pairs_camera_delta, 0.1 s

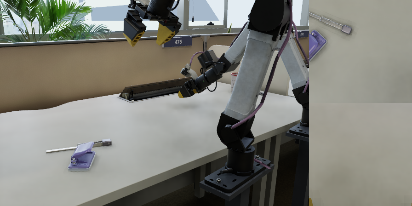R 133 -41 1376, -73 48 49, 46 -19 87, 68. L -21 -167 823, -35 75 56, 72 -16 67, 94. Camera 380, 0 -96 -27

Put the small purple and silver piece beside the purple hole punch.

R: position x=+33 y=-35 z=+69 rotation rx=+1.6 ry=+7.1 rz=+2.1 grip=+1 | L: position x=+0 y=+0 z=+0
